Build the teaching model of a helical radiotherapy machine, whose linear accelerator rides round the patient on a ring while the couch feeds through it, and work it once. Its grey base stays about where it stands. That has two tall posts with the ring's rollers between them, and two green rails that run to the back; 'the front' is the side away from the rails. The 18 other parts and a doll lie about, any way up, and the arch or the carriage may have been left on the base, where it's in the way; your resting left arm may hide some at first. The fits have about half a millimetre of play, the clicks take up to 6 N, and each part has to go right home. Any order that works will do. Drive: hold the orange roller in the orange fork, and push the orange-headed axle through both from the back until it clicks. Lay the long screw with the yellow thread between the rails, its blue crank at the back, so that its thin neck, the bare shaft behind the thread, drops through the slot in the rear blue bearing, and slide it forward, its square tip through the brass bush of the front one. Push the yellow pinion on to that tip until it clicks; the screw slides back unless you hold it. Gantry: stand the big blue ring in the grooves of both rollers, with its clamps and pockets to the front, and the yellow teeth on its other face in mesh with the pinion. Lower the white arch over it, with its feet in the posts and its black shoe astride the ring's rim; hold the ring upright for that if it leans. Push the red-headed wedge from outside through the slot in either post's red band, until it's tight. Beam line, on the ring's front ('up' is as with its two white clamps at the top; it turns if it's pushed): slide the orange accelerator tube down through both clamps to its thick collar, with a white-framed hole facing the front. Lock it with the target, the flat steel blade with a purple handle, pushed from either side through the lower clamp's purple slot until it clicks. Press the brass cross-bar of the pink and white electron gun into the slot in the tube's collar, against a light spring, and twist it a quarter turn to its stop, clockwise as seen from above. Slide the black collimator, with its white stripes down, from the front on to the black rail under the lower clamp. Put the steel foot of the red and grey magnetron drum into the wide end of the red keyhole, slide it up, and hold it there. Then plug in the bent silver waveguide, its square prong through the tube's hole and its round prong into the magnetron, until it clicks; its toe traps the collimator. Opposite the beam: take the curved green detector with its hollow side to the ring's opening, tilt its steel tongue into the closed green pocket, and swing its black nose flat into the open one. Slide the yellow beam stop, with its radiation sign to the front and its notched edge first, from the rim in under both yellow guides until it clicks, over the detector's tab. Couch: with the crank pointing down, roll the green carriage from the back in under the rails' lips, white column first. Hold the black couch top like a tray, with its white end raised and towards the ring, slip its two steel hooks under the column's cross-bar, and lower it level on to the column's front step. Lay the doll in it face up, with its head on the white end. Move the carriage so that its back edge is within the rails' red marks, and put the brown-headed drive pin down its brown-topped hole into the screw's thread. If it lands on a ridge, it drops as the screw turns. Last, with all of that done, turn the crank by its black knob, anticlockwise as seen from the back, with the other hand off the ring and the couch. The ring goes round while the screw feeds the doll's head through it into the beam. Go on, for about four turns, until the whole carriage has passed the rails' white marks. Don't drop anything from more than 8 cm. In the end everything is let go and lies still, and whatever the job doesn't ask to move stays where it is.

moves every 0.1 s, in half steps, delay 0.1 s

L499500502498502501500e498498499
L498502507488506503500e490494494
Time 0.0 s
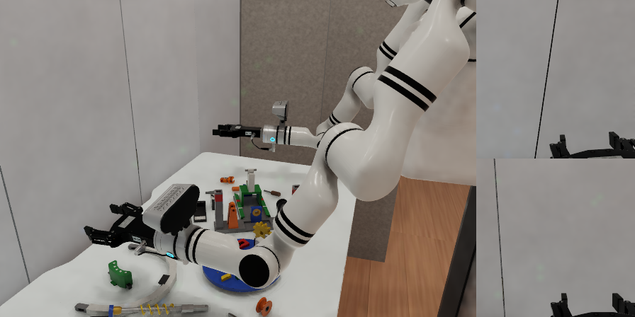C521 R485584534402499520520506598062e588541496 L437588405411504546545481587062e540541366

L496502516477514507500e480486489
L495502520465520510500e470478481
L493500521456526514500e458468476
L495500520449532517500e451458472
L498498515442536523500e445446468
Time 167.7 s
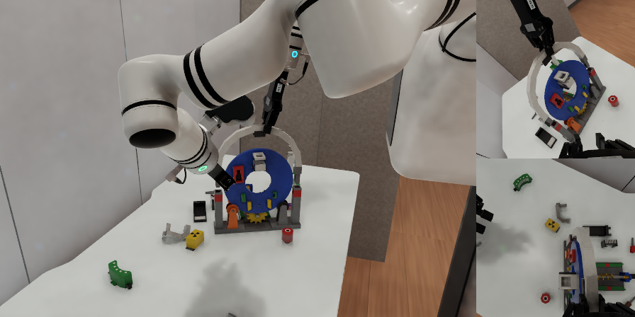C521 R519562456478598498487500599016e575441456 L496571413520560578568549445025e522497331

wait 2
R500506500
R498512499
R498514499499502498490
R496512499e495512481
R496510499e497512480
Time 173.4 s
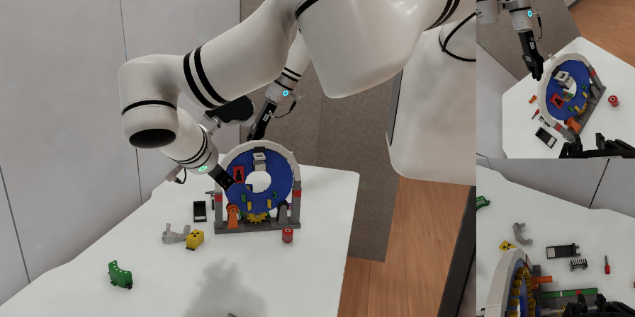C521 R507585482454589500496498600020e561459490 L496571413520560578568549445025e522497331

R480558555498508509500
R479558552500506508500
R481558549501506510500
R481558545499506511500e514582556
R482562547499506511500
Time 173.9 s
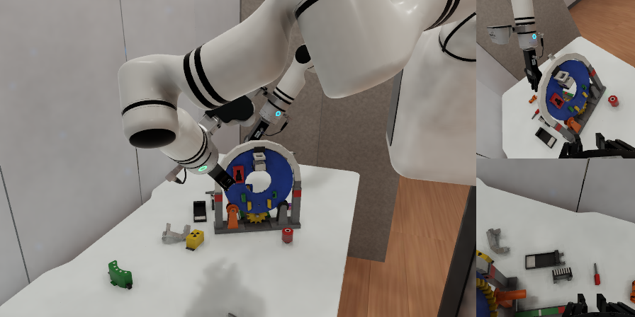C521 R501596492446584501500498600020e560476504 L496571413520560578568549445025e522497331

R482560549498506509500
R484554538500504508500
R485548529500504508500
R489540520498504507500
R494530516
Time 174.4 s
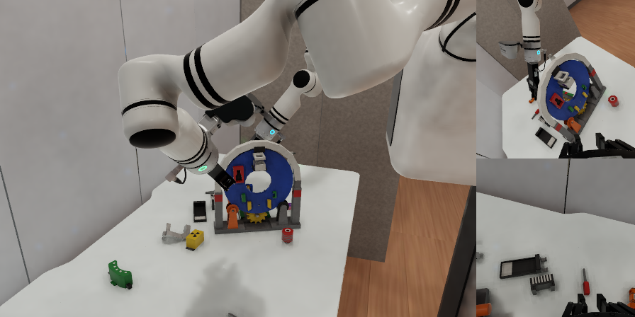C521 R495609501439579503503499600020e565494513 L496571413520560578568549445025e522497331

R495524512499502502500
R491520507e512532507
R493520506
R496518507501504502500
R497512505
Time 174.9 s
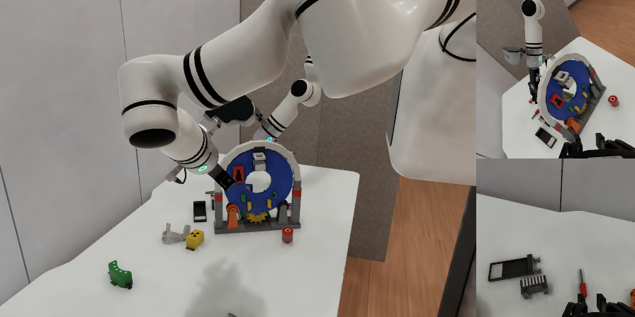C521 R494614504438578503505499600020e567501515 L496571413520560578568549445025e522497331

R496512501
R493512504
R492514500
R496510499
R498504499
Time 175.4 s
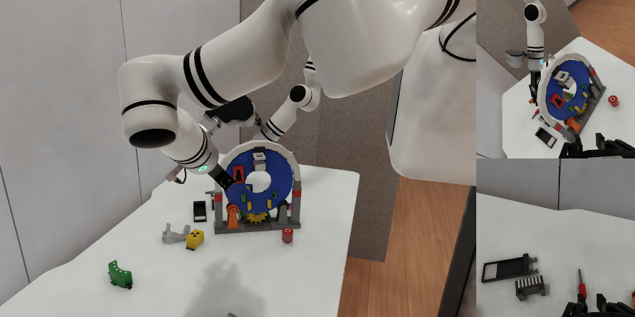C521 R492617504437578504505499600020e568504514 L496571413520560578568549445025e522497331

hold
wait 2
R492508500498500501500
R484516500
R484520500
R486520496498500501500
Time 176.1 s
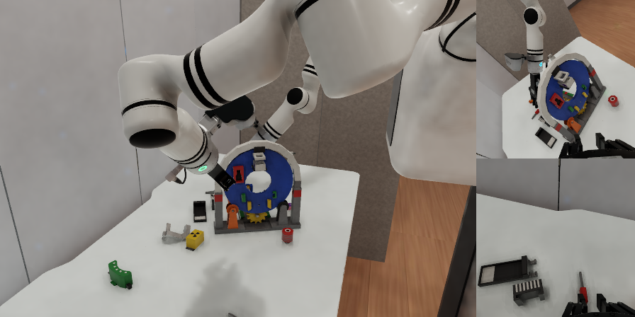C521 R490618504437577503505500600020e568507513 L496571413520560578568549445025e522497331

R488518495
R492520500
R491516498
R493514498
R493512498
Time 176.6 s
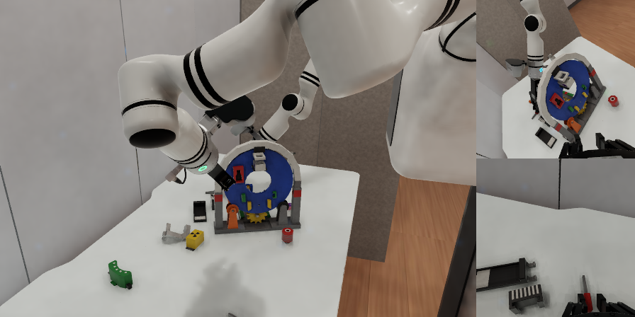C521 R487622504437577503505500600020e568512510 L496571413520560578568549445025e522497331

R494510500
R498506499498500501481
R499502498498500501481
R502502501499500498491
R501502504501500498493
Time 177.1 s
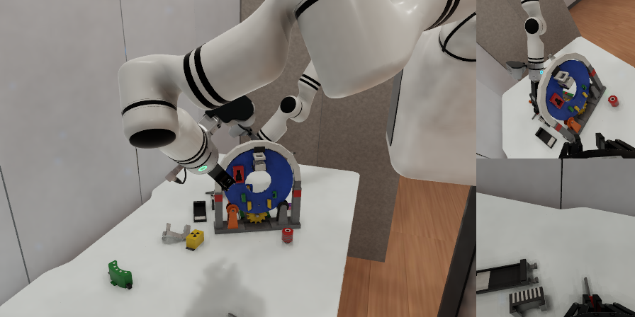C521 R486624504437577502505501600008e568514509 L496571413520560578568549445025e522497331

R501502502500500500493
R502502501500500500493
R502484501
R502464501
R494436500
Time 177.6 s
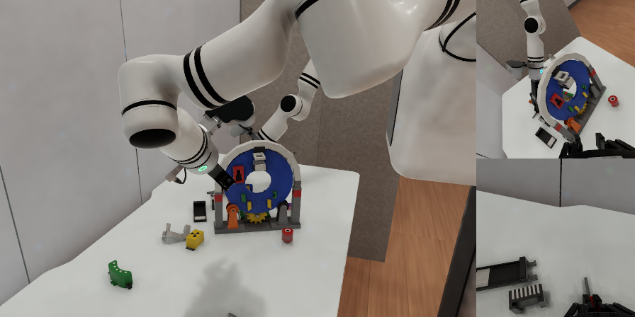C521 R487622503438578502504502600008e567510510 L496571413520560578568549445025e522497331

R491420507
R490444507
R490474507e503486510
R498496501e506504507
hold
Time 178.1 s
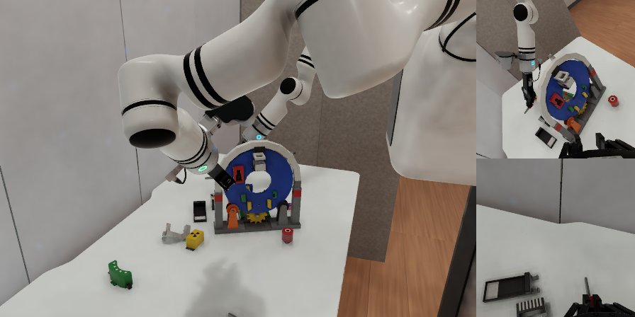C521 R486612504437578502504501600008e566501512 L496571413520560578568549445025e522497331

hold
hold
hold
R516478491
R537458483501498502493
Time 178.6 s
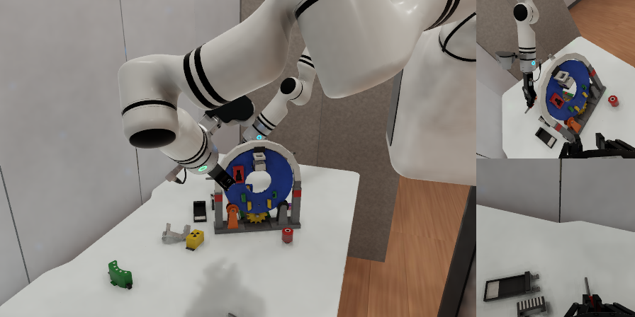C521 R487611504437578502505501600008e566500513 L496571413520560578568549445025e522497331

R552462477501496504493
R556474476501496504493
R564486469501496502493
R540490480e526506526
R540494480501498502493e530514525
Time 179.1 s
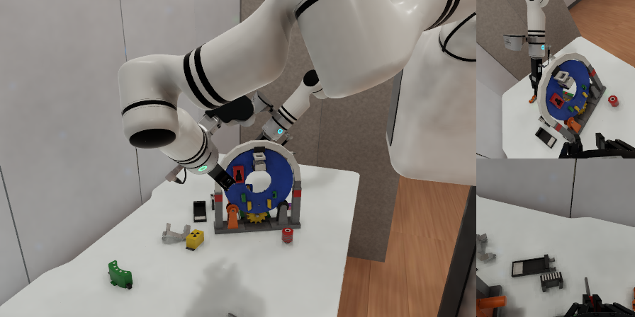C521 R500604496435576500500501600008e570495519 L496571413520560578568549445025e522497331

R557496480499500502493
R571500465
R542498478500498500493
R542500478501496502493
R552498471
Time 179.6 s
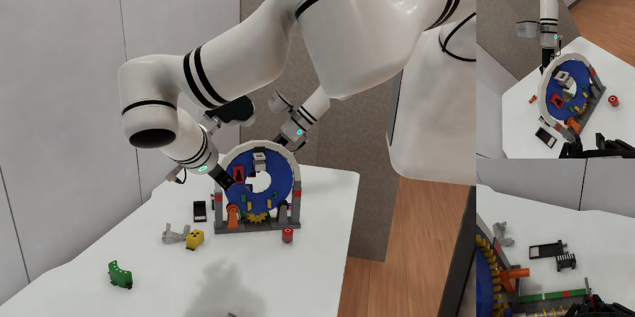C521 R511603490434575498499501600008e576499523 L496571413520560578568549445025e522497331

R572502459500496500493
R544500473e528530511
R544502473e534536511
R556500472498500501493
R571504457498498501493
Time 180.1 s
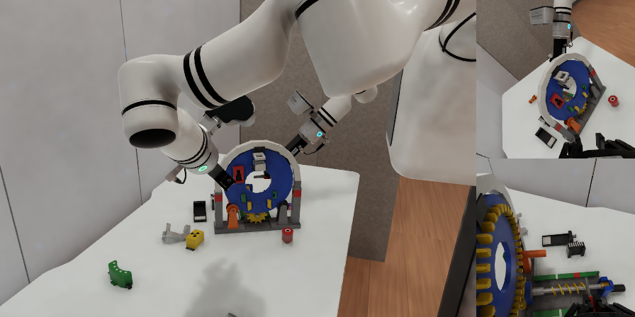C521 R525602482432574497496500600008e582507525 L496571413520560578568549445025e522497331

R544502473
R543502469498498501493
R553498466
R569502456498496501493e555558495
R541500468e546540500
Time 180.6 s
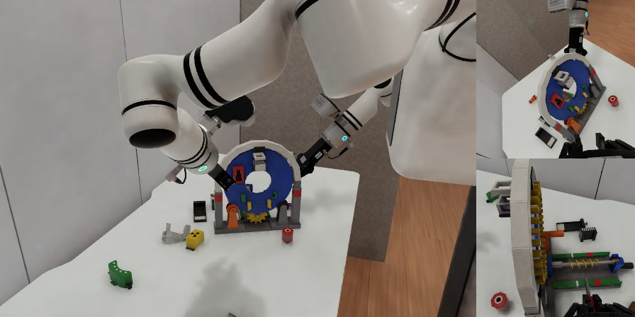C521 R538601474431572495492499600008e589517524 L496571413520560578568549445025e522497331

R546504472498500499493
R549500468501498502493
R553502460498496501493
R530500473e537528492
R523498477e535524492
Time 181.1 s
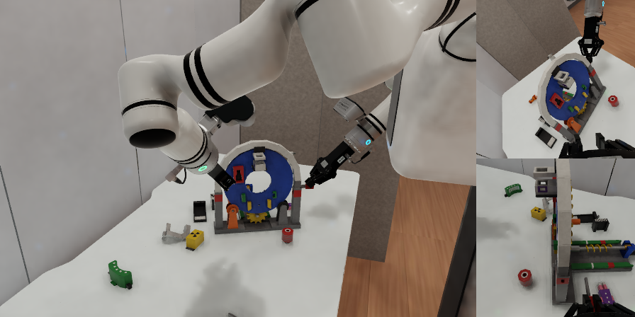C521 R548602468430572494491500600008e597526522 L496571413520560578568549445025e522497331

R525500476498498501493
R526500476
R518500482
R515500485501500502493
R509500489
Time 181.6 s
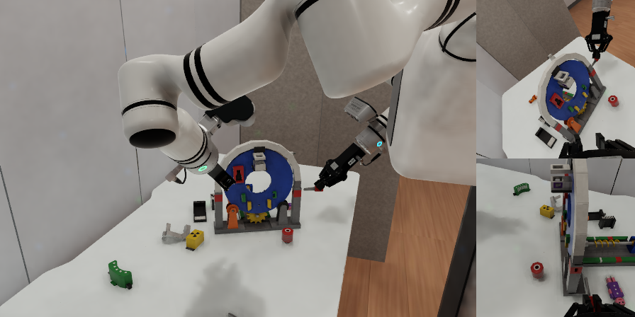C521 R553601463430571492490500599008e603531520 L496571413520560578568549445025e522497331

R500502494
R492502494
R488502493
R487500491500498500493
R492500494
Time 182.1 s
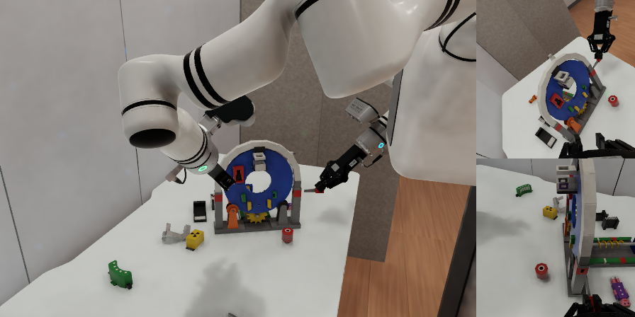C521 R552601461430571492490500599008e603532518 L496571413520560578568549445025e522497331

R497502497
hold
hold
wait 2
R493500498
R489498497
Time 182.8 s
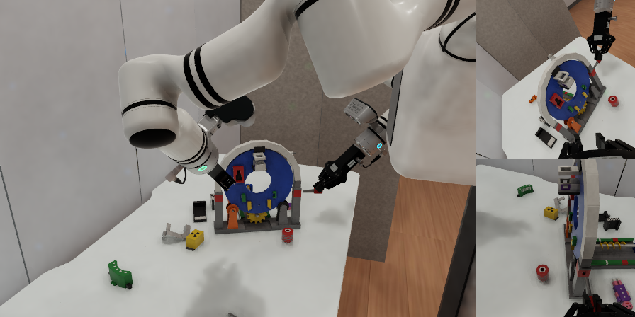C521 R551601460430571492489501599008e602532518 L496571413520560578568549445025e522497331

R491498496498498501493
R495500497
R494500502
R492500500
R492500500
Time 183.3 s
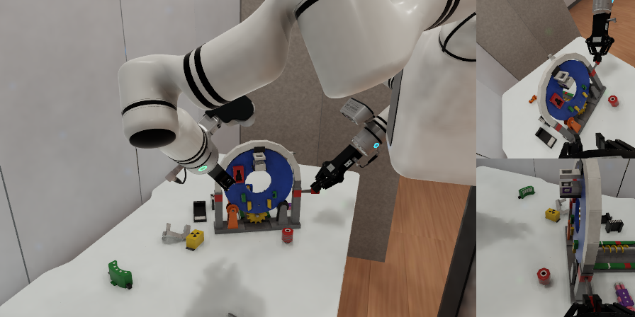C521 R549601460430570491488501599008e600531518 L496571413520560578568549445025e522497331

R496500499
hold
hold
hold
R492500500
R484500500
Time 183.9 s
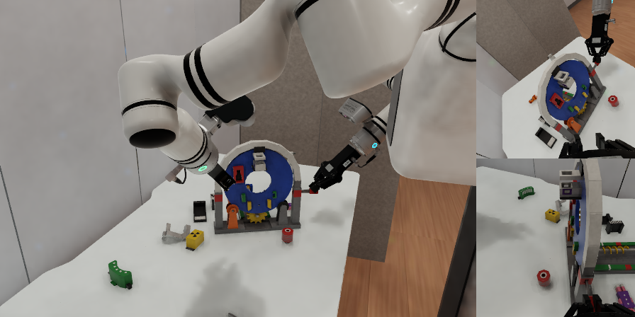C521 R548601460430571491488502599008e599531518 L496571413520560578568549445025e522497331

R485500500
R489500499
R487500499
R485500500
R487500499
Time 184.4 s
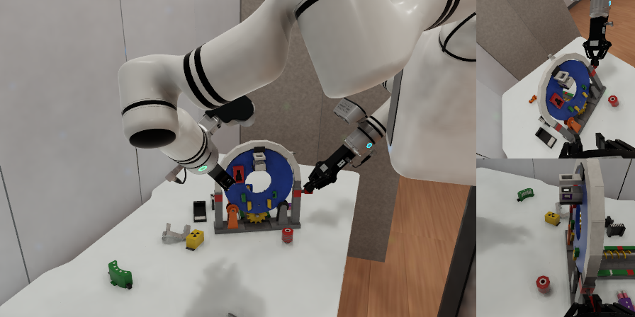C521 R545601459430571491488502599008e597531518 L496571413520560578568549445025e522497331

R485500500
R490498501
R494498502
R496498501
R496500501
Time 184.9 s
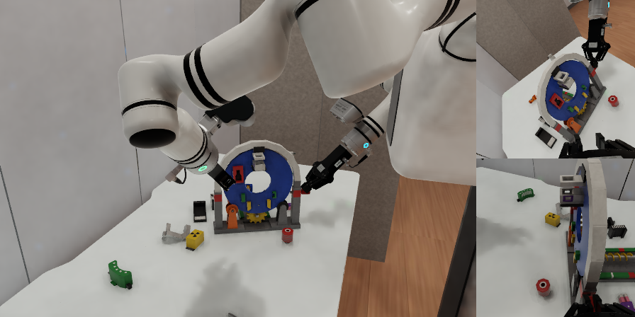C521 R543601459430571491488502599008e596530518 L496571413520560578568549445025e522497331

R496500501
R496498501
R496498501
R496500501
R496500501
R496498501
R496498501
R496500501
R496500501
R496498501
R496500501
hold
R496500501500500500514
R496500501500500500507
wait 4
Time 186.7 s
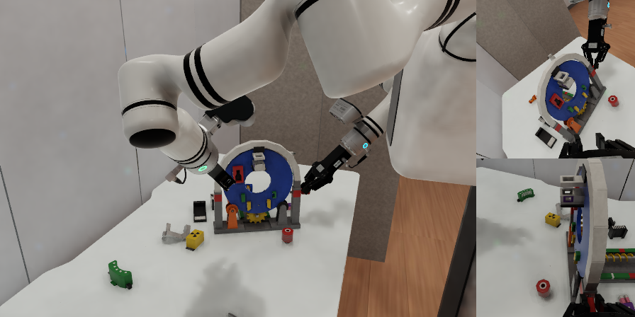C521 R543601459430571490488502599015e596530518 L496571413520560578568549445025e522497331

hold
R511488503
R520478505
R537468504
R545460504
R530474502
R511492501e520504505
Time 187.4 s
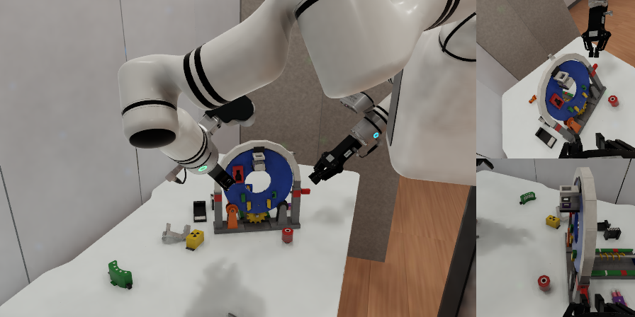C521 R549594460430570490488501599015e599530519 L496571413520560578568549445025e522497331

Re515502502
R504502499
hold
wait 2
L493490491496492495500
L487480483491482490500
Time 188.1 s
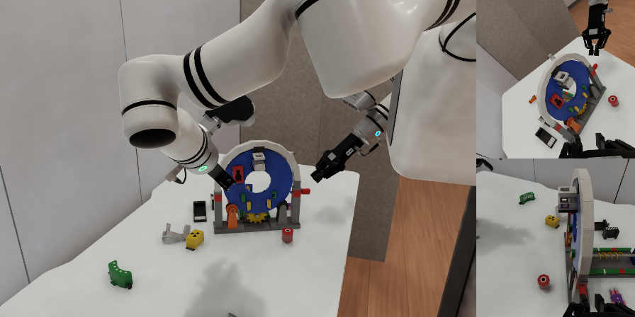C521 R549594460430571491488501599015e601530520 L496571413520560578570547446025e523495330

L478486481484474488500
L476498482482470486500
L473506487482470486500
L472510489484468488500
L471512494485468490500
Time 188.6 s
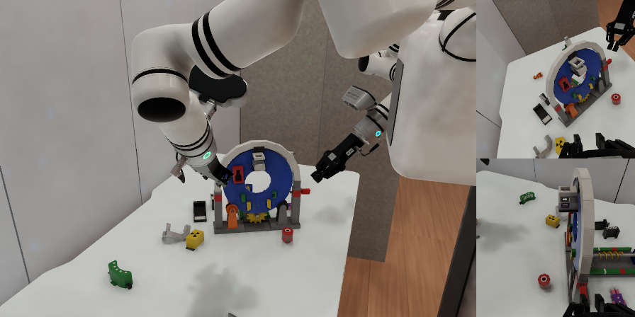C521 R550594460430571491488501599015e601530520 L491571410510568572586530460025e524488328

L471516492484468488500
L467518493485468490500
L467520495487468489500e494488508
L468522497489466489500e494492510
L467526495489466491500
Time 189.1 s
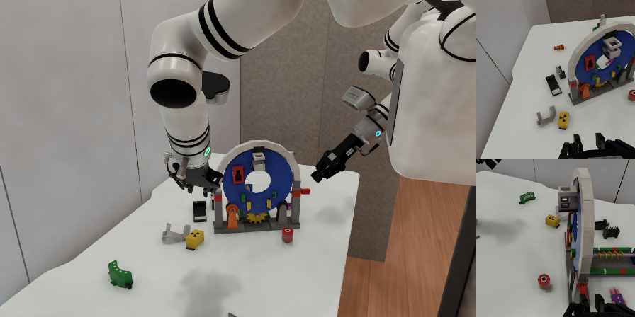C521 R550594460430571491488501599015e601530520 L482577407496578563599513490025e522482330

L470528498489466491500
L466526499490466493500
L465526502492466494500
L468526503492466494500
L468528503494466493500
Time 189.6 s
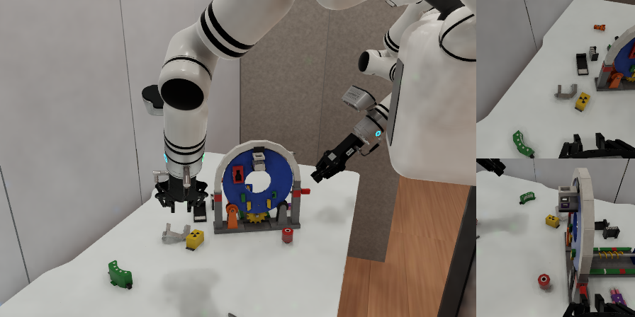C521 R550594460430571491488501599015e601530520 L474585404484584552597504523025e519480336

L466526505495466495500
L466530503495464495500
L467528507497464497500
L467528509497464497500
L467528507497464497500
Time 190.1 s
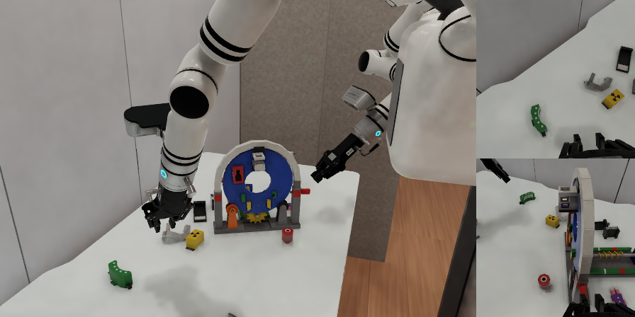C521 R550594460430571491488501599015e601530520 L467593403474587541585501552025e515479346

L466526512498466501500
L468528511500464500500
L472532510500464500500
L472532510500464500500
L474532511501464502500
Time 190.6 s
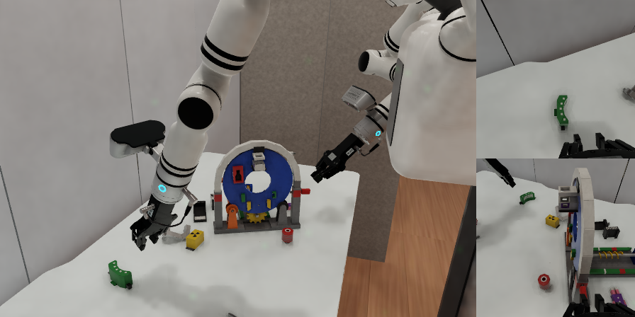C521 R550594460430571491488501599015e601530520 L458601401463588528561501579025e512481362

L475532513503464503500
L479532514503466503500
L482530511501470502500
L490522515501482502500
L494518516501490502500
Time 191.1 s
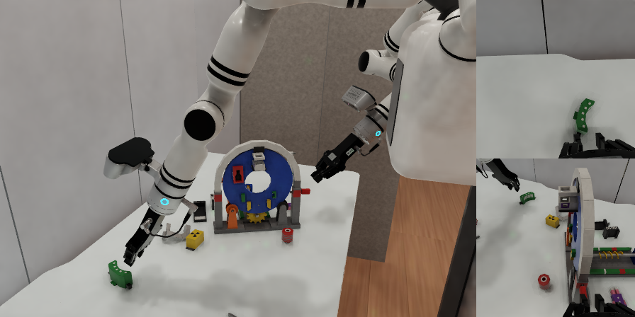C521 R550594460430571491488501599015e601530520 L452608401454587515533501595025e513487379

L493518506501490502500
L493516506501492502500
L498514507
L497514505
L496514501
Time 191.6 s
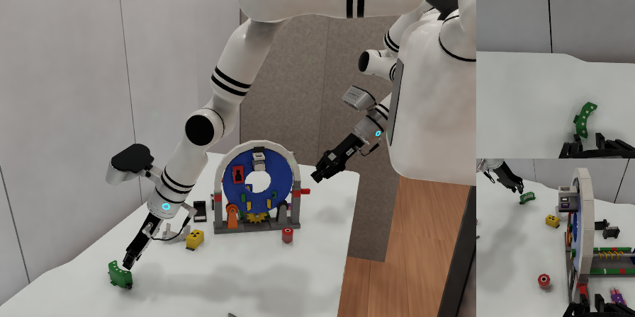C521 R550594460430571491488501599015e601530520 L450612402451586513526500597025e514492385

L498516501
L498514501
L500508500
L502504499
hold
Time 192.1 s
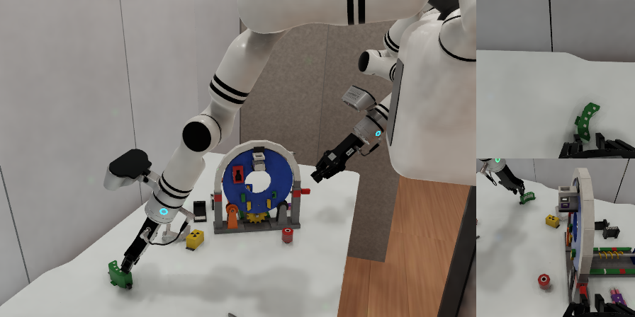C521 R550594460430571491488501599015e601530520 L449614402451586513526500597025e515496385

hold
L498512501
L494522502
L494526502
L496524501
L496520501
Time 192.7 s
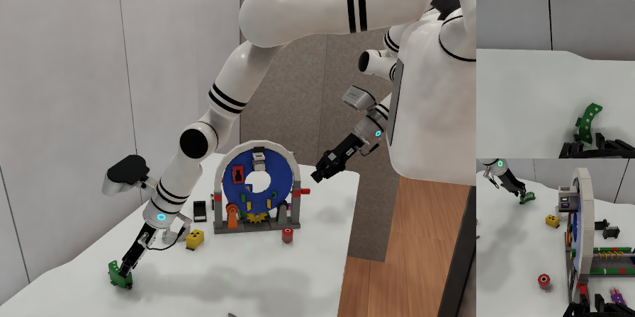C521 R550594460430571491488501599015e601530520 L447618403451586513526500597025e515500385

L496518501
L497516503
L497514503
L496512501e501520483
L498510499e501518481
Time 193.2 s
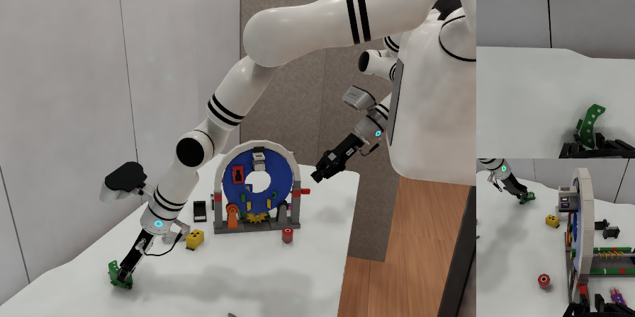C521 R550594460430571491488501599015e601530520 L446621404452587513524499597025e517506384

L496510495
L495508495
L498506499500500500476
L501504498501500498476
L501502498499500498484
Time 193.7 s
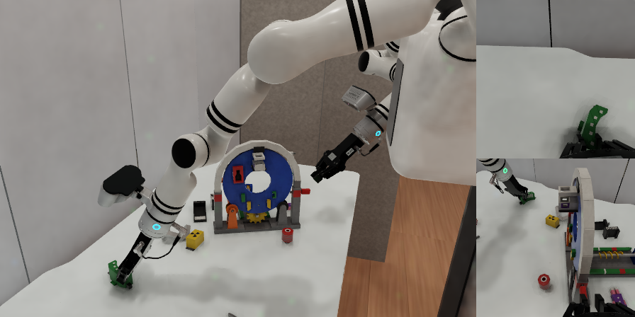C521 R550594460430571491488501599015e601530520 L445622404452587514527500596017e517508382

L502502493500498500484
L501502498500500500484
L504496501
L501488498
L499468498
